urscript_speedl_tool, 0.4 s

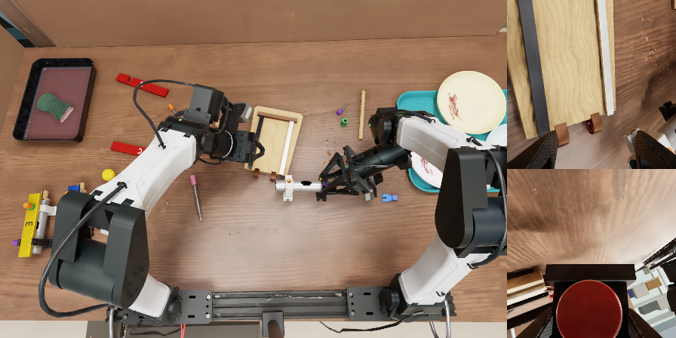R 154 718 208, -77 60 -24, 0 -37 -93, 42. L -19 687 282, 61 78 15, 78 -56 -28, 49. Camera 795, -2 95 32, 100 3 0

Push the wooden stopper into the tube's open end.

speedl(in_tool([0.000, 0.000, 0.000, 0.00, 0.00, 0.00]), a=5) # right
rq_move(255) # right
speedl(in_tool([0.046, -0.035, -0.010, 0.35, 0.01, -0.65]), a=5) # left
rq_move(123) # left
